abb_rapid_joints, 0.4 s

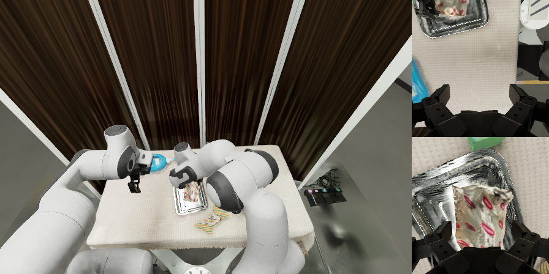R joints 28 22 5 -125 -10 143 2, 464 37 63, -2 -9 -100, -12 -99 9, 85. L joints 1 -40 -1 -153 -1 112 45, 330 247 300, -1 -1 -100, -100 -1 1, 85. Camera -116 -49 1058, 70 0 -72, 0 -100 0
T_ROB_R: MoveAbsJ [27.8,22.0,5.1,-124.8,-9.8,142.8,2.4], vmax, fine, tool0;
T_ROB_R: g_MoveTo 84.9;
T_ROB_L: MoveAbsJ [0.7,-39.9,-0.8,-153.3,-1.1,112.4,44.6], vmax, fine, tool0;
T_ROB_L: g_MoveTo 84.9;

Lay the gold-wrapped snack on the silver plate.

T_ROB_R: MoveAbsJ [28.0,25.9,4.3,-124.6,-11.2,146.9,3.4], vmax, fine, tool0;
T_ROB_R: g_MoveTo 85.0;
